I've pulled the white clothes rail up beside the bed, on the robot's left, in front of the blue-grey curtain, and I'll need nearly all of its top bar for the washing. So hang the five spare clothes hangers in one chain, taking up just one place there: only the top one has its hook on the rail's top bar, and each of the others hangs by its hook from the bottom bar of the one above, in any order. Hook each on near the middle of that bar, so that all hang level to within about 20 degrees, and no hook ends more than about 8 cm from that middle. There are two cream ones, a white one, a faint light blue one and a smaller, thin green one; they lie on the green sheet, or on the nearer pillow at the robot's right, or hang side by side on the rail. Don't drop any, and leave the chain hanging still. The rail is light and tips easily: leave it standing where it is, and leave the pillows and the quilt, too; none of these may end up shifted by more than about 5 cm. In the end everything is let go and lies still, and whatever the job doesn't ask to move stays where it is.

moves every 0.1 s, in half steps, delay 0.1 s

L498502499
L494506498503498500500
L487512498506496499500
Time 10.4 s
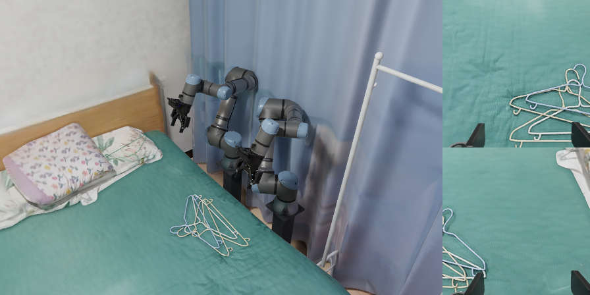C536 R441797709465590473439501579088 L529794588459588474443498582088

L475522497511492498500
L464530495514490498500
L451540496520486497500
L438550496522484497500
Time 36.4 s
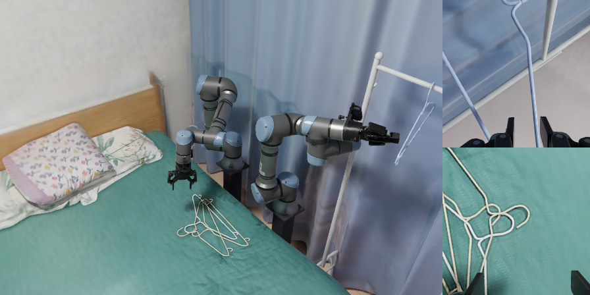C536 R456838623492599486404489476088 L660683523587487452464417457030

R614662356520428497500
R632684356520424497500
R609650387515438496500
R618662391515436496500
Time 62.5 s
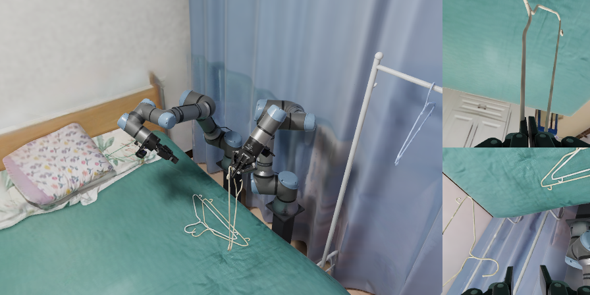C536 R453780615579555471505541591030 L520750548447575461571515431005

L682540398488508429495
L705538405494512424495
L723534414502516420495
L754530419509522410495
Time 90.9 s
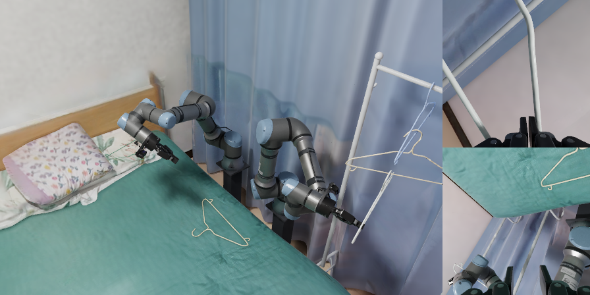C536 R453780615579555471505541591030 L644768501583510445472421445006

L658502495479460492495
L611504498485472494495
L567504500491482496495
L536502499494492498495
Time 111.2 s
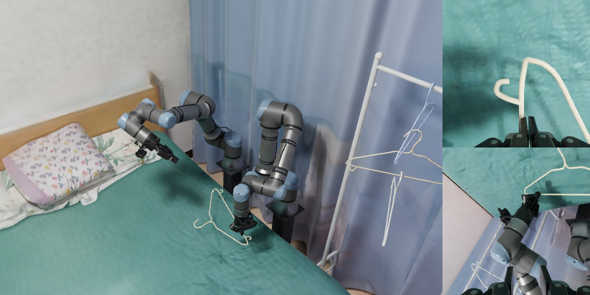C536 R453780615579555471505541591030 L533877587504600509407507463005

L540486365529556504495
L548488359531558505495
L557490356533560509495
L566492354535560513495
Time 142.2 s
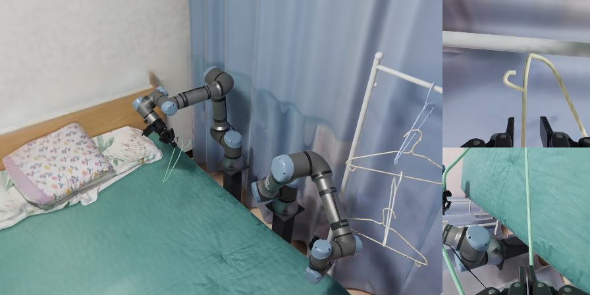C536 R446808686566566464443575533005 L655845563564501577495400506030

R719468453527482453495
R727466466533482452495
R709466483534484458495
R690470492533484462496
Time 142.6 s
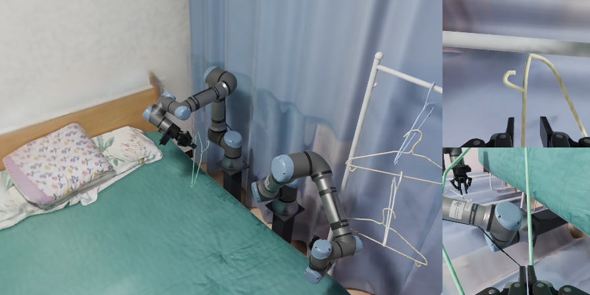C536 R474804679581553477457582538005 L655845563564501577495400506030

R651474497528488469496
R602482501520492480495
R560490502512494487496
R532494501506496495496
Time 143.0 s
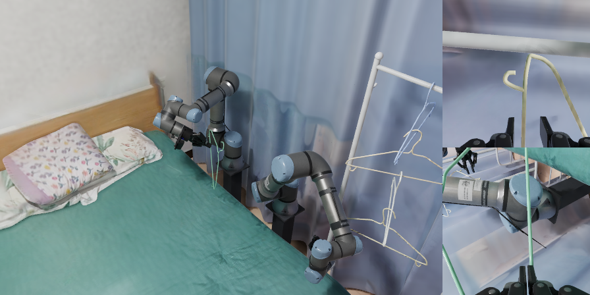C536 R493801678589544487466582545005 L655845563564501577495400506030

R516496502
R507498500
R504498501
hold
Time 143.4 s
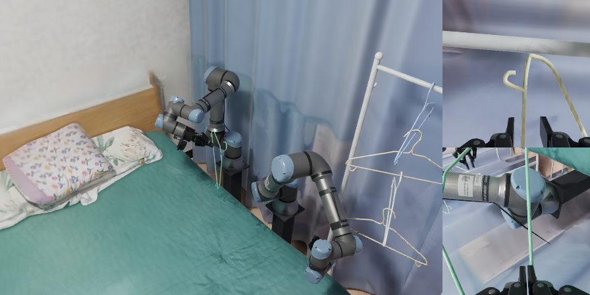C536 R496801678590543489467582547005 L655845563564501577495400506030

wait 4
L494498501498500499500
L477494501495498494500
L450488500487496488500
L414482501478494479500
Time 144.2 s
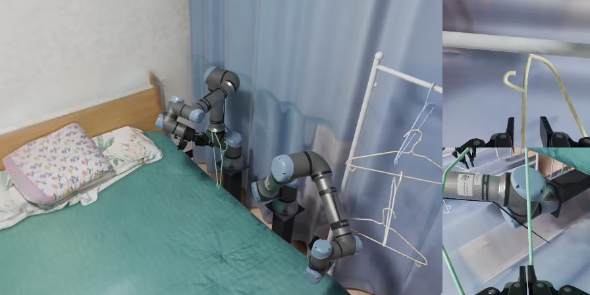C536 R496801678590543489467582547005 L654845564564501577494400506030

L379474502469490472500
L342468508460486463500
L309462516453482455500
L279458526447480451500
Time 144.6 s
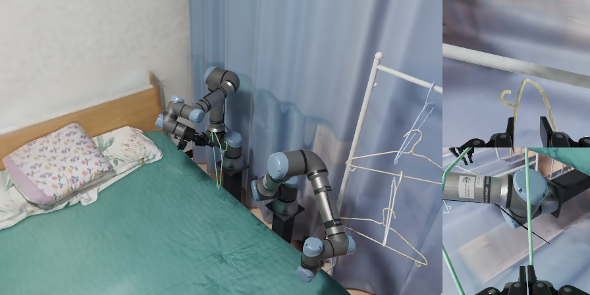C536 R496801678590543489467582547005 L641842564561503579483403517030

L253456538443476446500
L303466534455480457500
L287466542452478454500
L271464554449474452500
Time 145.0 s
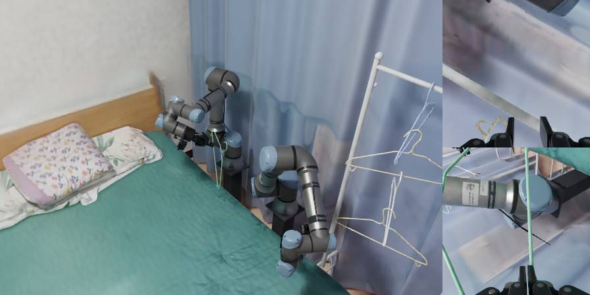C536 R496801678590543489467582547005 L615837567555509583462414535030

L239460570445470447500
L288468562455476457500
L272464575453472455500
L262462590455468454500
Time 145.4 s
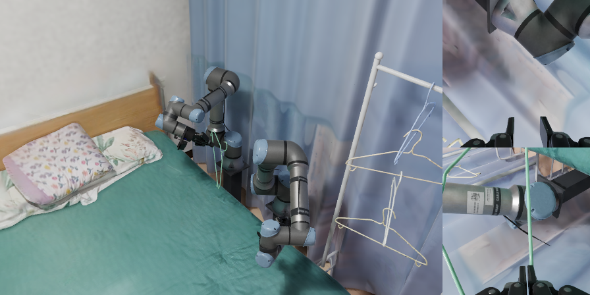C536 R496801678590543489467582547005 L587833574548516586442433546030

L310470576465474464500
L292466592461470461500
L281462607461468459500
L263456625461464456500
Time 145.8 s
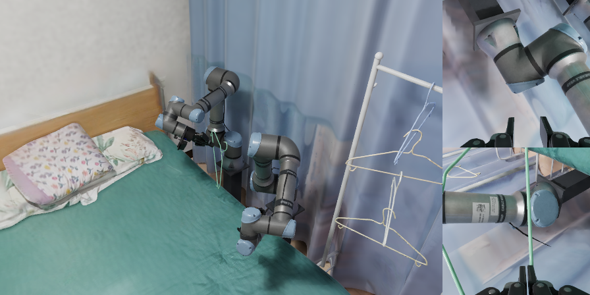C536 R496801678590543489467582547005 L562829584541523588426452547030

L311462604469470465500
L309460613471468466500
L315456619473468465500
L312452630475466467500
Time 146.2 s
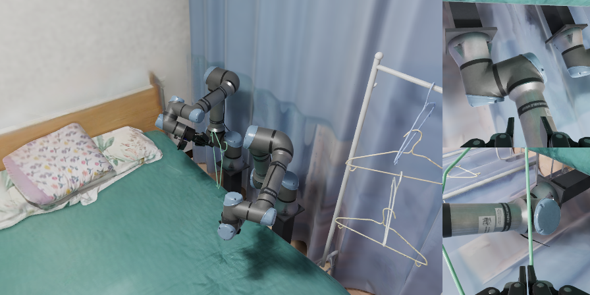C536 R496801678590543489467582547005 L537825597534530589414472542030

L318450634478466466500
L335452629481468469500
L359456617485472474500
L387462598488476479500
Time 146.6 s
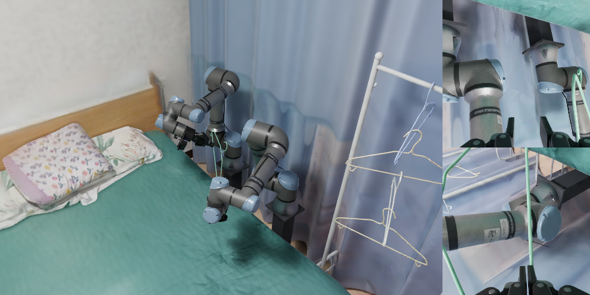C536 R496801678590543489467582547005 L516819612526535590406488531030

L421470573492482484500
L450480548494488491500
L471488529498494496500
L485494514
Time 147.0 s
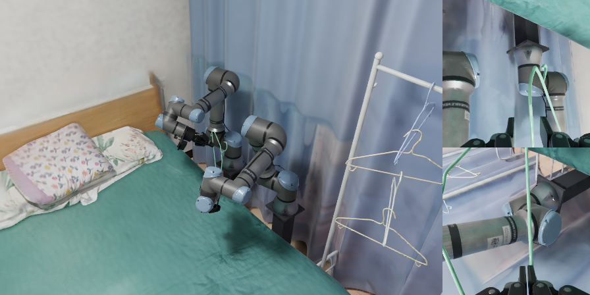C536 R496801678590543489467582547005 L505816622521537591403496524030

L492496507
L496498505
L498498503
hold
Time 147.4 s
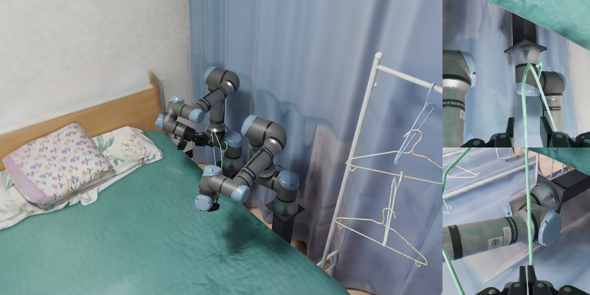C536 R496801678590543489467582547005 L503815623520537591403496523030

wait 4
L501504508
L501506516
L502510521
L501512526
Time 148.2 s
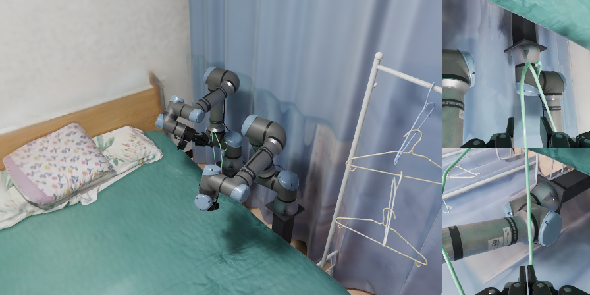C536 R496801678590543489467582547005 L503815624520537591403496523030

L501512526
L499510524
L501508518
L501508516
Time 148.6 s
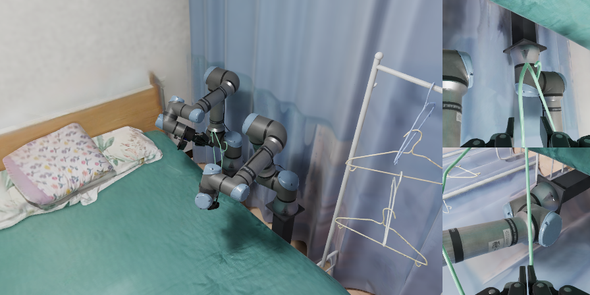C536 R496801678590543489467582547005 L503816627520537591403496523030

L503508517
L504508515
L504508515
L502506514
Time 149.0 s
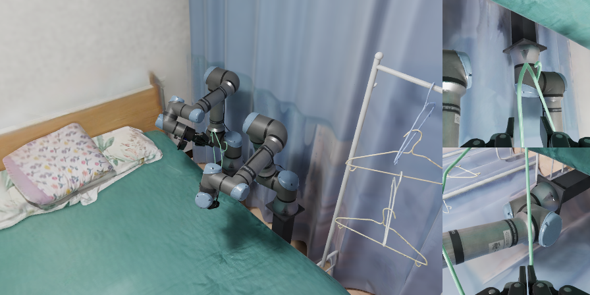C536 R496801678590543489467582547005 L504817629520537591403496523030

L503506512
L502506511
L503506510
L503506510
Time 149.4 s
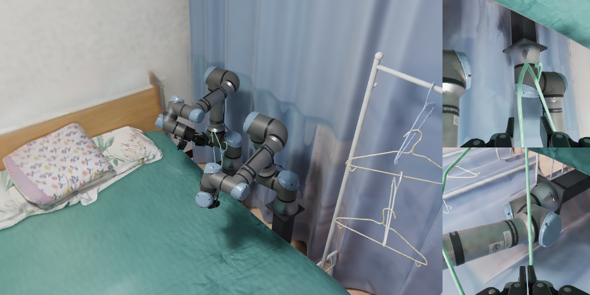C536 R496801678590543489467582547005 L504818630520537591403496523030

L503504510
L501504508
L501504508
L501504508
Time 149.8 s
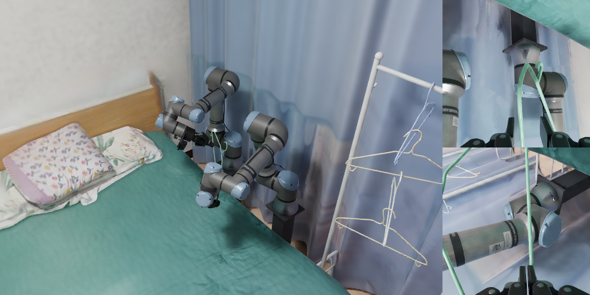C536 R496801678590543489467582547005 L504818632520537591403496523030

L501506508
L502506507
L502504507
L502504507
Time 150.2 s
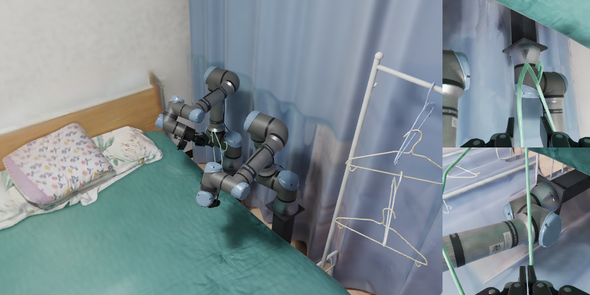C536 R496801678590543489467582547005 L504818632520537591403496523030

L502504507
L502504507
L501504506
L501504506501500498470
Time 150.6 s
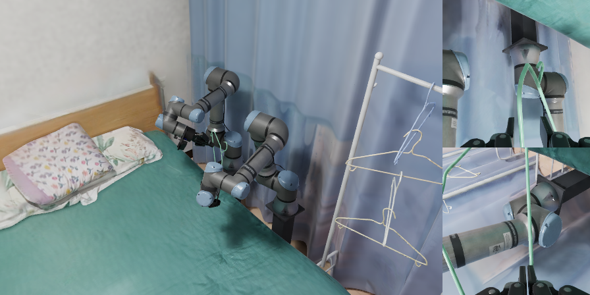C536 R496801678590543489467582547005 L504819633520537591403496523030

L500502503501500498470
L500502503501500498470
hold
L500502500500500500480
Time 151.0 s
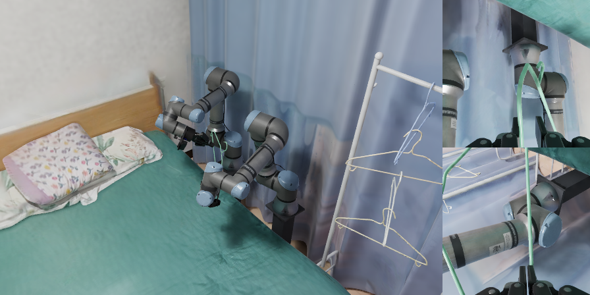C536 R496801678590543489467582547005 L505819634520537591403496523013

L500502500500500500495
L500502500500500500495
L500502500500500500495
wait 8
R500500500500500500526
R500500500500500500526
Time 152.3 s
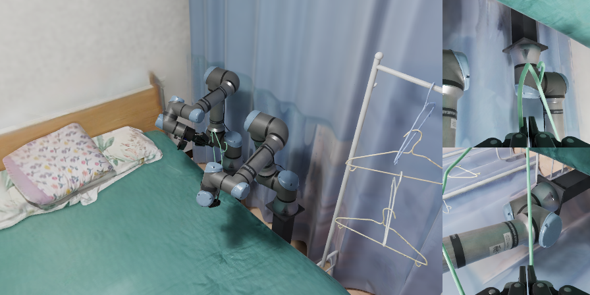C536 R496801678590543489467582547005 L505819634520537591403497523006

R500500500500500500526
R500500500500500500526
R500500500500500500521
hold
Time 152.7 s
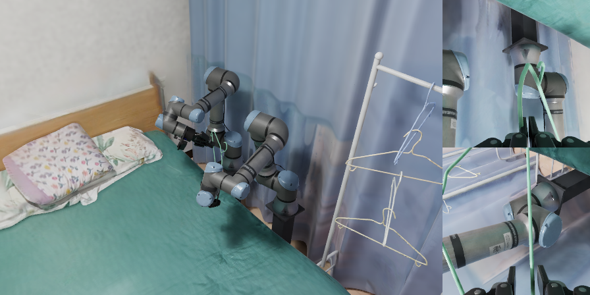C536 R496801678590543489467582547028 L505819634520537591403497523006

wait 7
R492498501
R484494501
R478492499
R476492499
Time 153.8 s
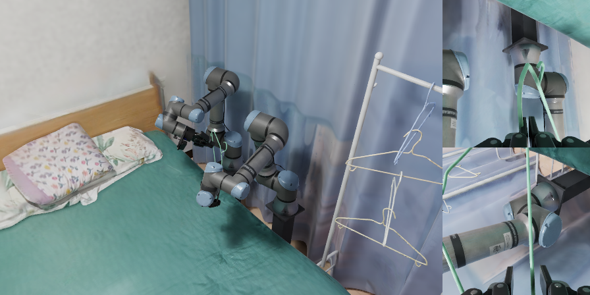C536 R495800678590543489467582547031 L505819634520536591403497523006

R476492499
R476492499
R477492501
R480492500
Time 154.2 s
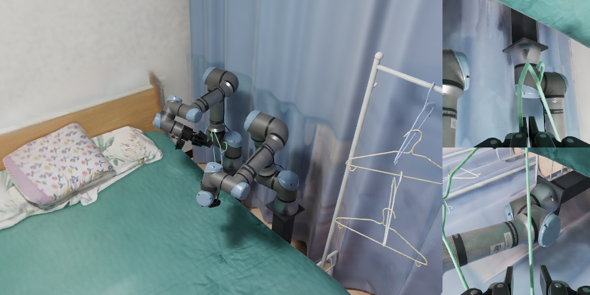C536 R492799678590543489467582547031 L505819634520536591403497523006

R480494500
R483494500
R484494501
R486496499
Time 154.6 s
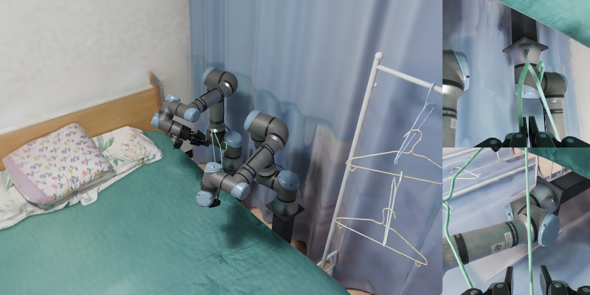C536 R490799678590543489467582547031 L505819634520536591403497523006

R487496500
R488496499
R490496500
R490496500
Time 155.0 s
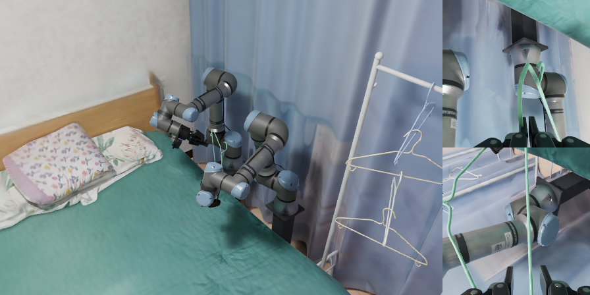C536 R489798678590543489467582547031 L505819634520536591403497523006

R490496500
R490498500
R490498500
R490498500
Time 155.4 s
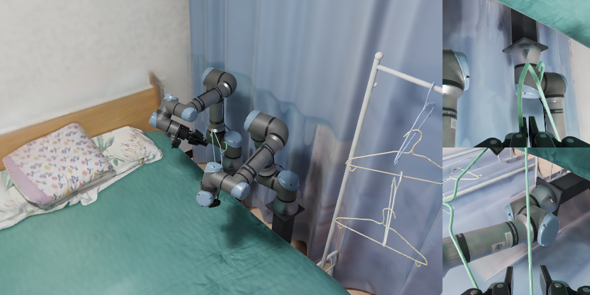C536 R488798678590543489467582547031 L505819634520537591403497523006

R490498500
R490496500
R490496500
R492496501
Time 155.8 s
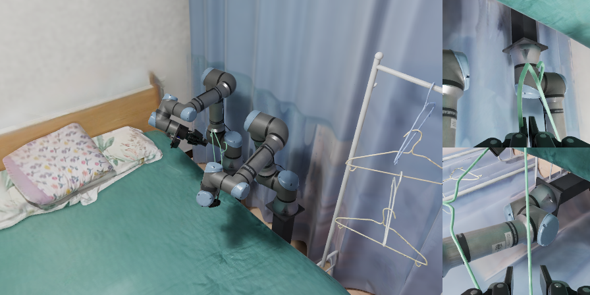C536 R487797678590543489467582547031 L505819634520537591403497523006

R494498501
R496498499
hold
hold
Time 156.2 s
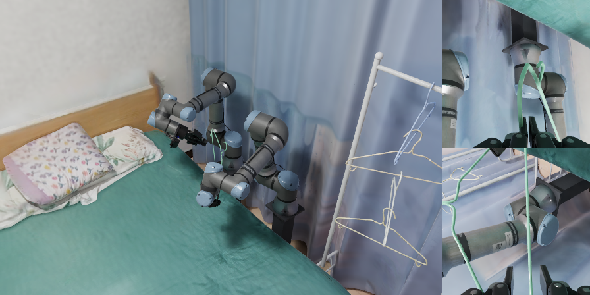C536 R486797678590543489467582547031 L505819634520537591403497523006

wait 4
L503506492
L511520466495502506495
L525544426489506514495
L544574376482510521495
L568604324471516529495
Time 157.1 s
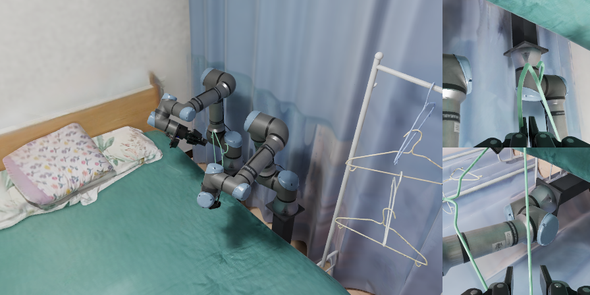C536 R486797678590543489467582547031 L506821630520539590403495524006

L598632274463520533495
L585610311470516527495
L613624277463520527495
L587590335474516518495
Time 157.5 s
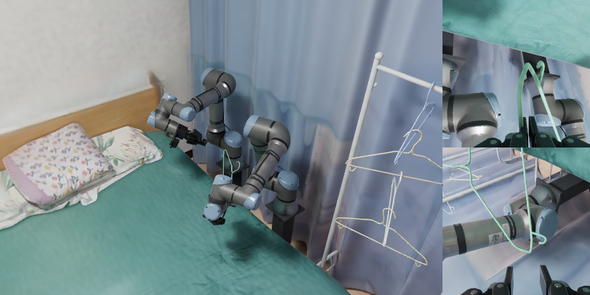C536 R486797678590543489467582547031 L515834607520552583406486532006

L625608291466520519495
L599582339473516513495
L647602288465520514495
L619578336471516509495
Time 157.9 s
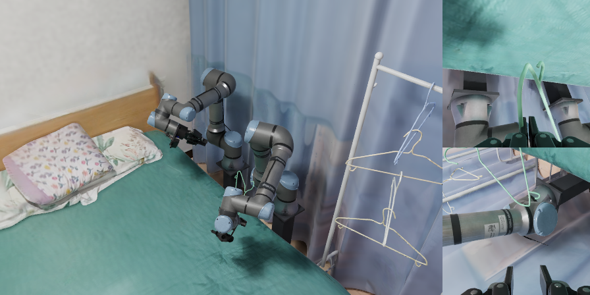C536 R486797678590543489467582547031 L527846585521564573410483541006

L675596287464522505495
L641574336472516504495
L702586291464522498495
L661564340472516497495
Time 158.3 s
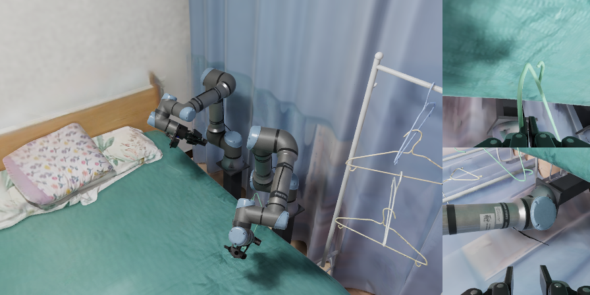C536 R486797678590543489467582547031 L545857562524575562414487550006

L726572306467520491495
L678552353474516491495
L746554326469518485495
L692540371478514486495
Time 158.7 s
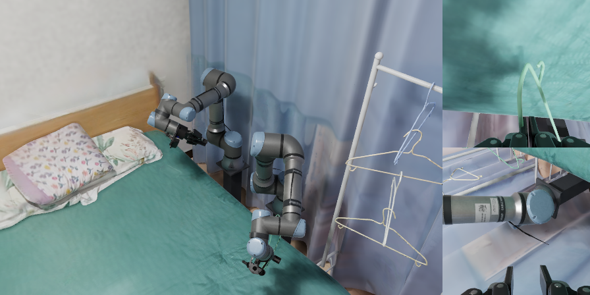C536 R486797678590543489467582547031 L568865540530581550418496557006

L757538352474516478495
L701526393481512481495
L760520384480512473495
L701514417485508479495
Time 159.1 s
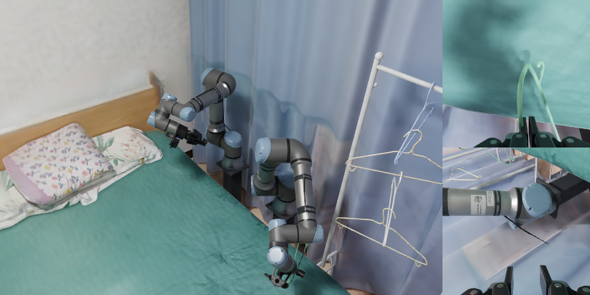C536 R486797678590543489467582547031 L595869523539583539422508562006

L755506415486508472495
L696502441489506477495
L739494446490506470495
L764486459492504464495
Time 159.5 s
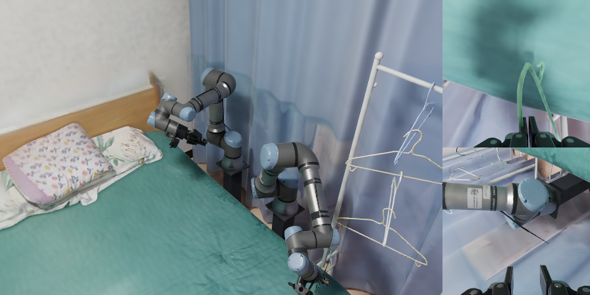C536 R486797678590543489467582547031 L622870513549581532426519564006

L717488472494504471495
L725482485495502469495
L710478499499500472495
L691476507500498473495
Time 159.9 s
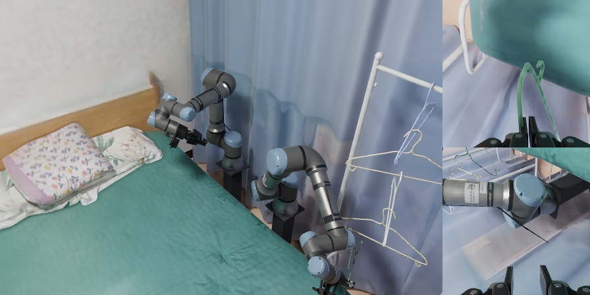C536 R486797678590543489467582547031 L650868509559575528430531564006

L653480511501498478495
L603486509502498484495
L560494507502498491495
L531498505
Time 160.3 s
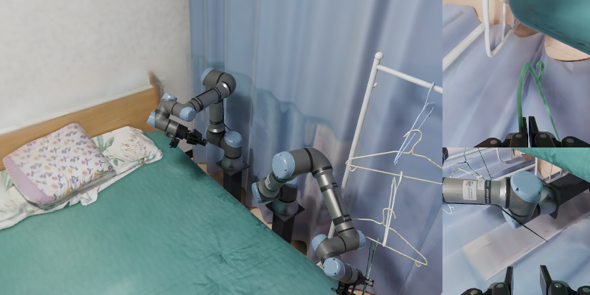C536 R486797678590543489467582547031 L669866509566569529433538564006

L515500504
L507500500
hold
hold
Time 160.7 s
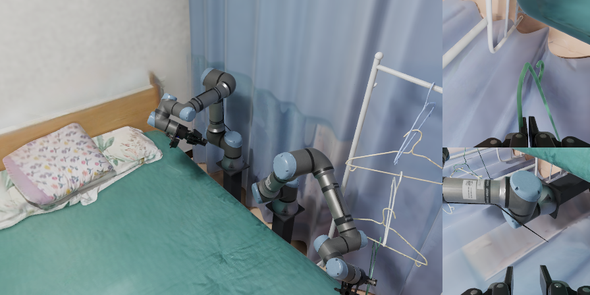C536 R486797678590543489467582547031 L672865510567568529433538564006

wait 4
L502502511
L505506524
L511508533
L513506540
L516508542499500502495
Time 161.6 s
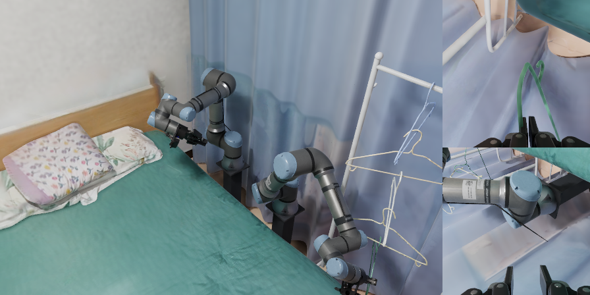C536 R486797678590543489467582547031 L673866512567568530433538564006

L516510542
L517516540
L514522538
L513528532
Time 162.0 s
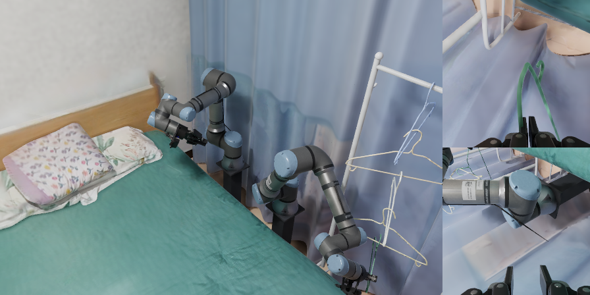C536 R486797678590543489467582547031 L675868517567569529433538564006

L510534527
L509538522
L505542516
L503536512
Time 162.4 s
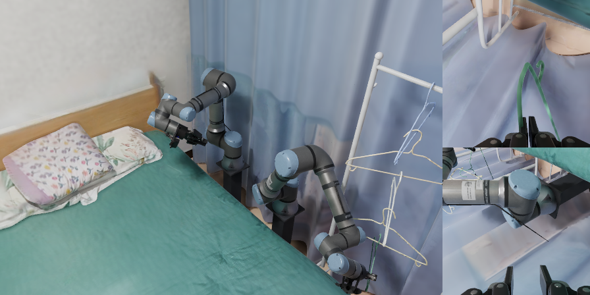C536 R486797678590543489467582547031 L676871520567569529433538564006

L503536510
L502534507
L501530506
L502528504
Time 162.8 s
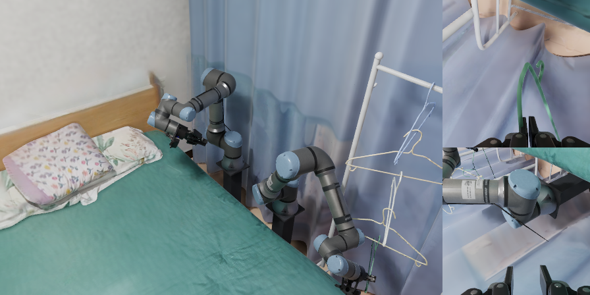C536 R486797678590543489467582547031 L677876521567569529433538564006

L500526503
L500522503
L500518503
L500514503
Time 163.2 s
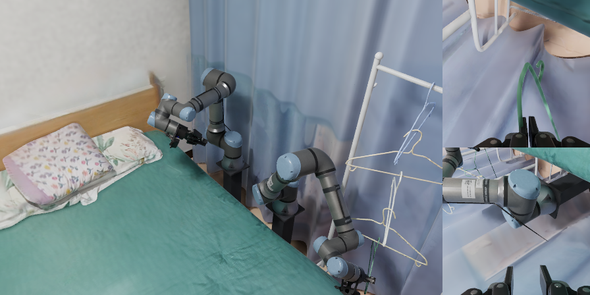C536 R486797678590543489467582547031 L677879521567569529433538564006

L499510502
L499508502502500501524
L499506502502500501524
L499504502502500501524
